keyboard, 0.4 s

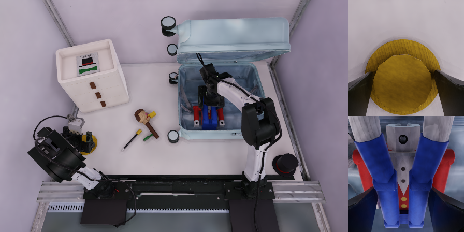R 139 872 578, -1 94 34, 100 2 -1, 67. L -481 948 436, 18 71 69, 97 0 -25, 85. Camera 971, -3 85 52, 100 4 0

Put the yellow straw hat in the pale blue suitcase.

R> x40 L> d1 f1 x52
